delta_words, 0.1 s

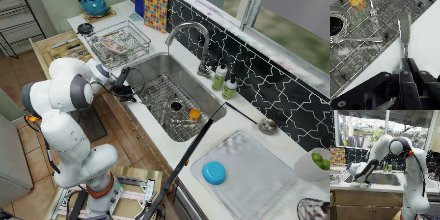R -191 974 771, 67 72 -17, -24 0 -97, 5. Camera 1238, 0 81 58, 100 0 0

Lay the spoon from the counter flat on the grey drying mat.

R right 2 up 54 near 1 tipaway 0 close 5
